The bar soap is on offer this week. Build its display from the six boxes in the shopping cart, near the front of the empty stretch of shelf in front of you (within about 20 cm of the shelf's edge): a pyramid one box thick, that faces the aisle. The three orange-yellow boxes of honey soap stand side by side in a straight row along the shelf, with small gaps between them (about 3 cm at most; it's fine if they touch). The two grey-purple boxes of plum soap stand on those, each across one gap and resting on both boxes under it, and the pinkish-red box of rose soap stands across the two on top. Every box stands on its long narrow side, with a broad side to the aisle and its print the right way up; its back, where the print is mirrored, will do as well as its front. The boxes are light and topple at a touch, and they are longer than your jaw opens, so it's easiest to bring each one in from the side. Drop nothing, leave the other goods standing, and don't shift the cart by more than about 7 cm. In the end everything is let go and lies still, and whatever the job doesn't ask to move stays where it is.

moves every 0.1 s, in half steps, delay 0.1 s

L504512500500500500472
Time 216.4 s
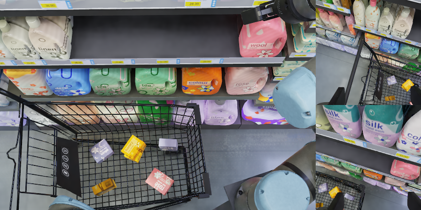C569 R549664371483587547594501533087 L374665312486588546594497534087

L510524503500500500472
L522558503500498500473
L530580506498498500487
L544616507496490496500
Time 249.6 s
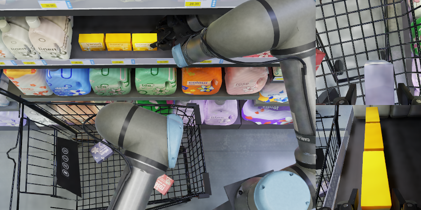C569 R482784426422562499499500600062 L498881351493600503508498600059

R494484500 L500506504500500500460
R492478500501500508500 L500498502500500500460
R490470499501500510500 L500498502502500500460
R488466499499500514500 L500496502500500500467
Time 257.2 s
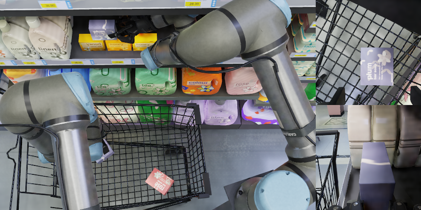C569 R445769426410544499499500600031 L422877350490599491439501579087

L500556500501500512500
L500524496
L500512496
L500502496
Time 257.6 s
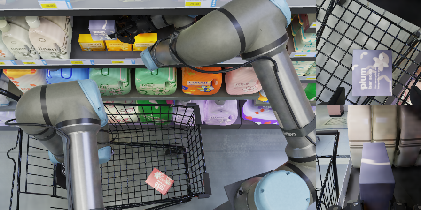C569 R445770426410544499499500600031 L422884350485599492439497579087

hold
hold
L500502496
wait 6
R498504500 L500510500
R496506502502498502490 L498520498
R494510502 L496544496500504500500
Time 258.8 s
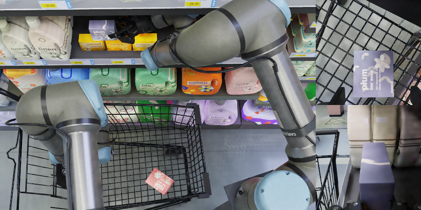C569 R445770426410544499499500600031 L422885349485598491439498580087

R494510500 L492562496500506502500
R496508500 L490570493
R498504498 L488566493
R498502500500500500530 L490554495
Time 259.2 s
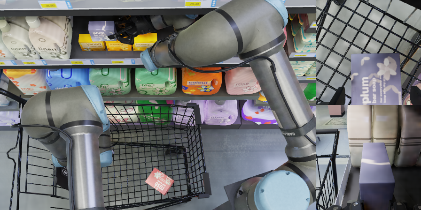C569 R444772426410543499498499600031 L421897348484598491442498581087

R500502498500500500530 L492546498
R500502498498500500530 L494534500
R502500498498500500524 L494528498
R508500499498500500511 L496514502500500500460
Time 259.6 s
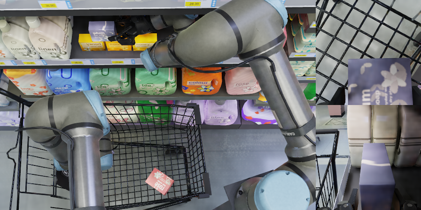C569 R444772426410543499498500600061 L420904347484598491442498581087

R514500501 L498504502500500500460
R526498502 L498498504500500500460
R532496502 L500496504500500500460
R538496500 L500486504500500500460
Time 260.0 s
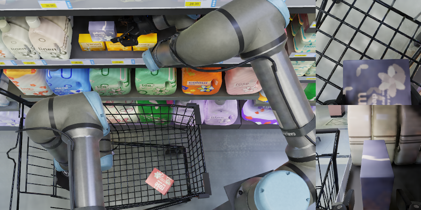C569 R448772426410543498498500600061 L420905347484598491442498581076

R536496498 L500478504500500500460
R535494488 L503448508
R531492478502500500500 L505426510504498500490
R535488458504502502500 L515400511514476495490
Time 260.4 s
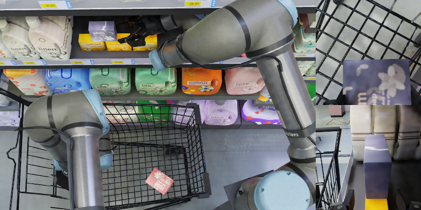C569 R454772424410543498498500600061 L421897347484598491442498581076

R535486446 L519394509525454490490
R543490429492508501500 L529388512533426480490
R545494419480512503500 L531388516538414474490
R548504411466514502500 L537386522536406468490
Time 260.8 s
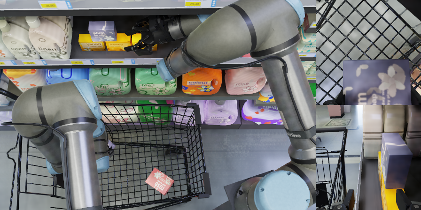C569 R461771412409542500503504600061 L426879348495600504415494552076

R544510411462512502500 L539386522532408464490
R542518412458512501500 L542384527525408459490
R542522412458512501500 L545384525521410457490
R538532410456512499500 L546382529517412453490
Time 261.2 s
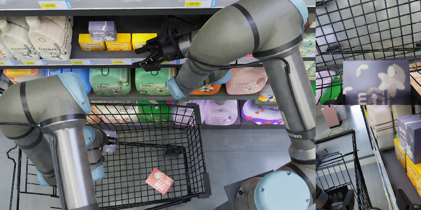C569 R469773396409541497510529595061 L433858351511597523401512497076

R536542408456512497500 L546382529517414449490
R530550406456514495500 L548382529514418443490
R526556405456514495500 L548384527512420441490
R517556413460512496500 L548386527506426434490
